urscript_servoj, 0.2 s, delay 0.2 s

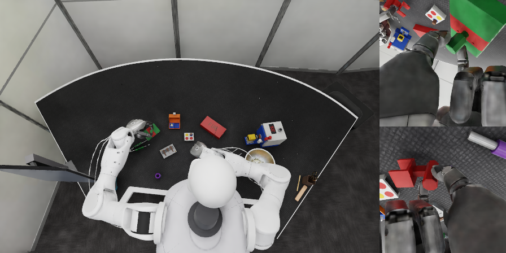R joints 64 -32 3 105 -132 36 -16, 372 24 65, 16 -12 -98, -75 -66 -4, 18, tips -49 -83 194, -47 -109 194, -28 -79 95, -8 -80 88, 11 -86 81. L joints 20 -60 76 89 -107 23 10, 472 312 163, 4 -50 -87, 100 9 0, 16, tips -46 86 188, -46 113 190, -26 85 90, -5 87 85, 13 92 75. Camera 33 53 1293, 40 2 -92, 6 -100 0
servoj([1.1158, -0.5509, 0.0607, 1.8312, -2.3113, 0.6246, -0.2859]) # right
rq_move(206) # right
set_thumb([-0.049, -0.083, 0.194]) # right
set_index([-0.047, -0.109, 0.194]) # right
set_middle([-0.028, -0.079, 0.095]) # right
set_ring([-0.008, -0.080, 0.088]) # right
set_little([0.011, -0.086, 0.081]) # right
servoj([0.3505, -1.0547, 1.3340, 1.5550, -1.8732, 0.4011, 0.1792]) # left
rq_move(212) # left
set_thumb([-0.046, 0.086, 0.188]) # left
set_index([-0.046, 0.113, 0.190]) # left
set_middle([-0.026, 0.085, 0.090]) # left
set_ring([-0.005, 0.087, 0.085]) # left
set_little([0.013, 0.092, 0.075]) # left

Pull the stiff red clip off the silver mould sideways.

servoj([1.0301, -0.6435, 0.1552, 1.8776, -2.3235, 0.6925, -0.3413]) # right
rq_move(254) # right
set_index([-0.047, -0.110, 0.194]) # right
rq_move(255) # left
